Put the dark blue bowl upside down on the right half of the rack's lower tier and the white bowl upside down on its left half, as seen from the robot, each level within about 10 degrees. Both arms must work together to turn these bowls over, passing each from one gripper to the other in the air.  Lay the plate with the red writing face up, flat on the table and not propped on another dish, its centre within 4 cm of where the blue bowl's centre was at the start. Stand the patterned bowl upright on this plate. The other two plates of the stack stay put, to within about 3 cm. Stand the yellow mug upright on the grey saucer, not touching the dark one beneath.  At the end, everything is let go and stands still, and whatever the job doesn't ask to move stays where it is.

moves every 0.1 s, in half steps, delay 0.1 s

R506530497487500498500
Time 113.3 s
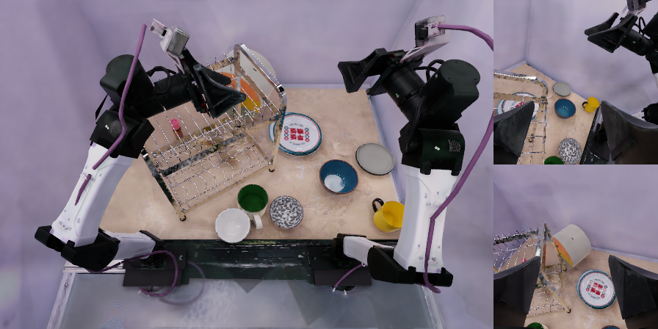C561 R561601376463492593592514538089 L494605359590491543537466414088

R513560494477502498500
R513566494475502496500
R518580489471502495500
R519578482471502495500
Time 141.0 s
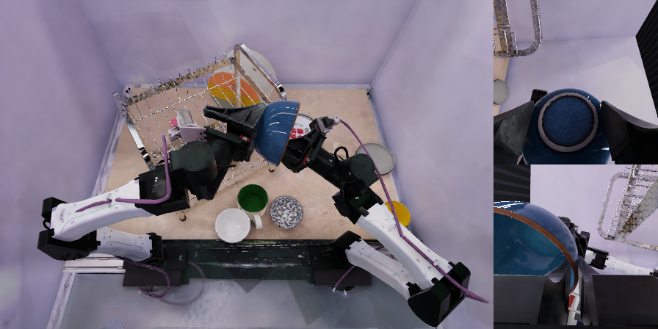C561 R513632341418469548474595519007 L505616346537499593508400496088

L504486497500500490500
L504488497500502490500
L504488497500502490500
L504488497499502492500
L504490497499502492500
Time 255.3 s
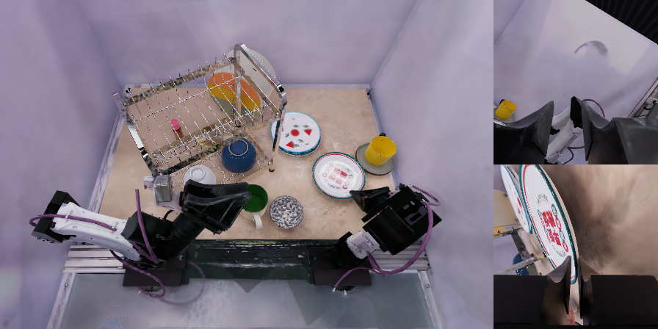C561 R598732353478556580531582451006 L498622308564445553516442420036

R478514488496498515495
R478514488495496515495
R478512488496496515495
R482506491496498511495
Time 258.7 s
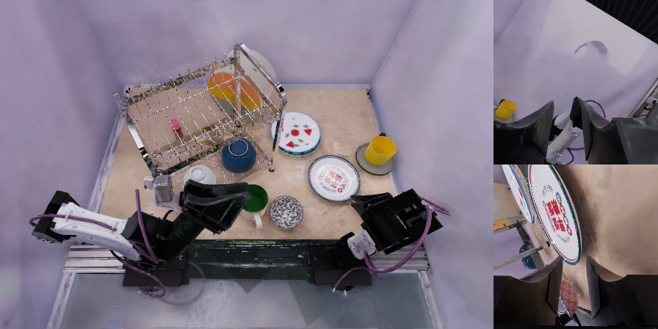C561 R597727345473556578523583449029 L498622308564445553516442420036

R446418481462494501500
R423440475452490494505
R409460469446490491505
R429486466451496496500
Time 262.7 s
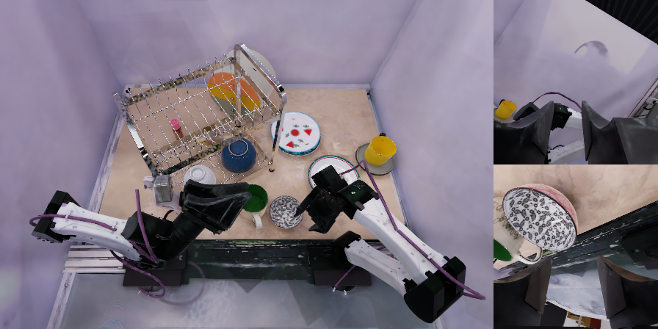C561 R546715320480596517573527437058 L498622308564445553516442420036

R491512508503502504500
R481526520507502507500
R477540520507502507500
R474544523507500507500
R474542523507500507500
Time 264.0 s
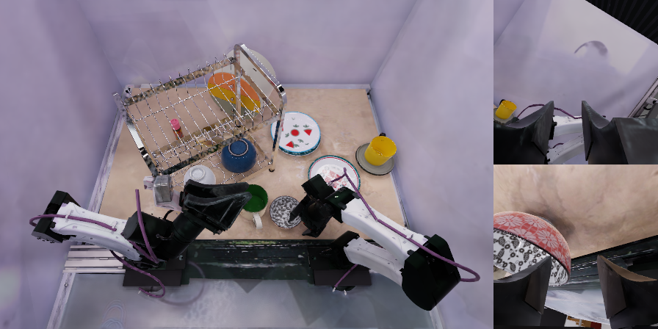C561 R544731321481597514573524436058 L498622308564445553516442420035

R495496505504500501482
R495496505502500502486
R496496503
R498496502
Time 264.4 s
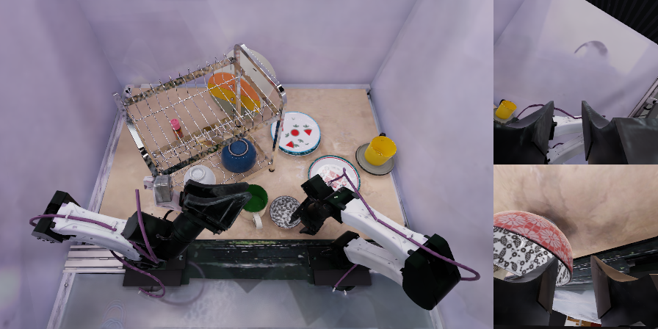C561 R543731321480597515573525437041 L498622308564445553516442420035

R498496502
R498496502
R498496502502500502460
R498496502502500502460
R498496502502500502473
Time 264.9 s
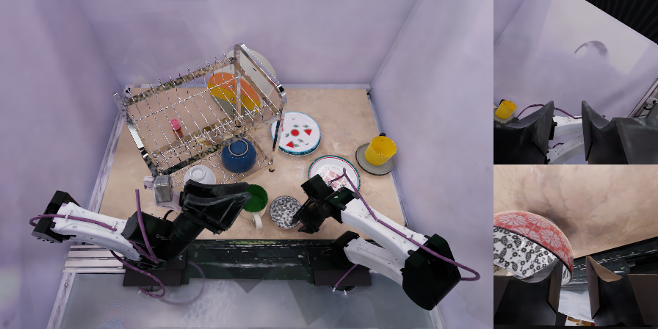C561 R543731322480597516573526437007 L498622308564445553516442420035

R500500498500500500494
R500500498498498500494
R500498498498498500494
R498476498
R498456500
R500428500
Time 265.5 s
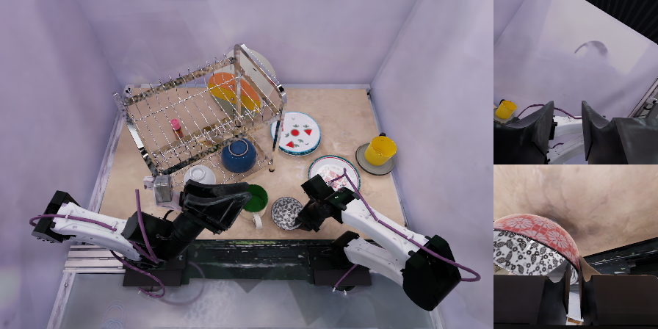C561 R544730321482597514573523436007 L498622308564445553516442420035

R495404507
R495422507
R498452502
R503484495
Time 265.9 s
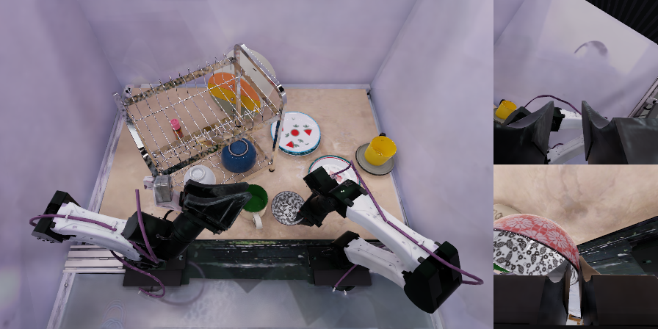C561 R543719323480597517573526437007 L498622308564445553516442420035

R503492495
R498490502
R497490505
R495488507
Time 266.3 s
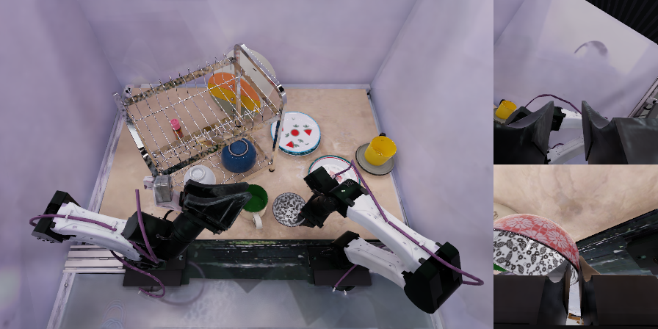C561 R544720321482597514573523436007 L498622308564445553516442420035

R495490507
R495490507
R496496503
hold
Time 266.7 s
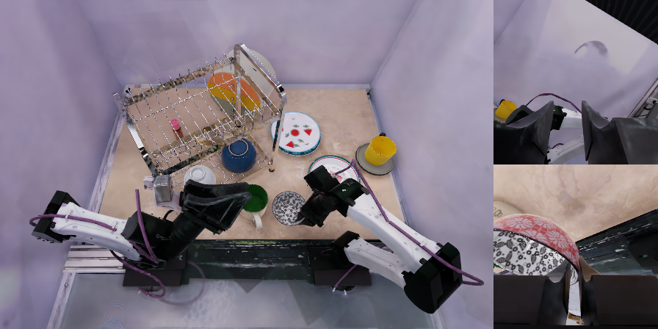C561 R543718322481597516574525437007 L498622308564445553516442420035

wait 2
R516500511501506492494
R532498523501512482494
R550494544502520475494
R561492558501526471494
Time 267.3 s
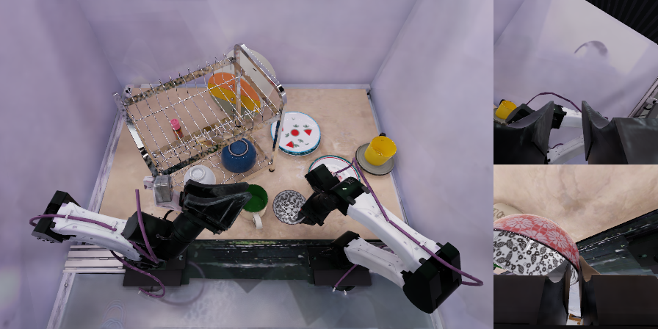C561 R545717324484597517572523434007 L498622308564445553516442420035

R571494567500532476494
R575496568499536480494
R561498548500528486494
R561496548502528489494
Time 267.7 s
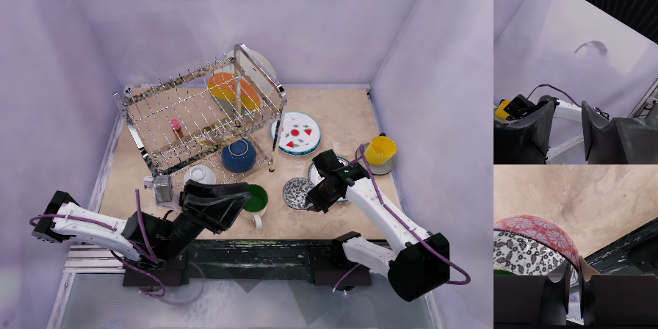C561 R555716335496599517559516421007 L498622308564445553516442420035

R561498548501528494494
R557498547501528496494
R564500552501530496494
R564500554504530497494
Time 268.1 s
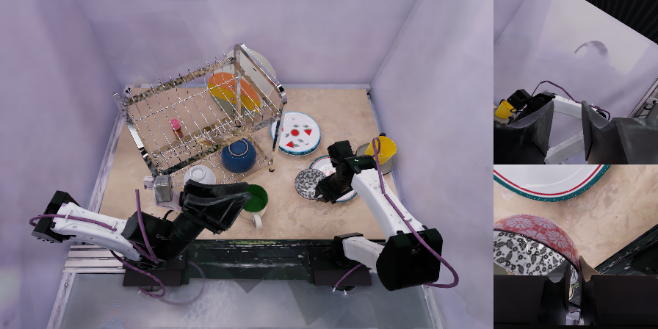C561 R563716342500599516547514413007 L498622308564445553516442420035

R562500554506528497494
R569502557506530497494
R569502559508530497494
R571504561508530497494
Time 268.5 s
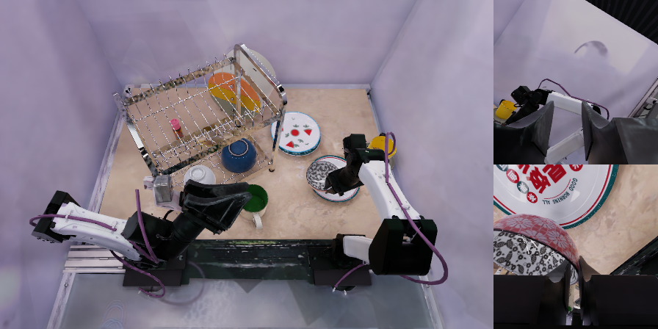C561 R573716349503599516532514406007 L498622308564445553516442420035

R571518559508530497494
R564526550508524497494
R549528538506518497494
R533532525504510497494
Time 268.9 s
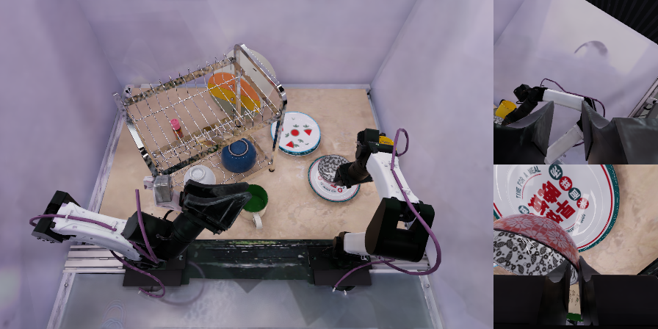C561 R582719356506599516518515403007 L498622308564445553516442420035

R517534515504506497494
R510532508
R506536497
R504542487
